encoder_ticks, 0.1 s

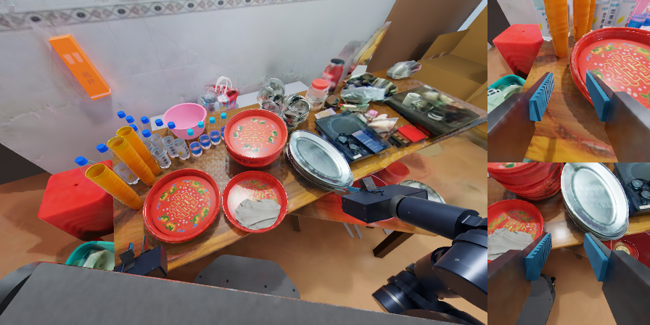R joints 123 -92 48 138 4 -126 -151, 439 -276 247, 62 22 -75, 34 -94 0, 37. L joints -20 -96 157 -123 122 80 -91, 233 363 128, 70 51 -50, 59 -81 0, 37. Torso joints 554. Base. Head 7 53. Camera 154 11 715, 61 7 -79, 12 -99 0
3448,1000,2591,3620,2097,614,331,37,1817,960,3829,654,3435,2963,1009,37,554,0,0,2048,2125,2646

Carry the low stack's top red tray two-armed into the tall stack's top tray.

3448,1000,2591,3620,2097,614,331,35,1817,960,3829,654,3435,2964,1009,35,554,6,4,2042,2125,2646
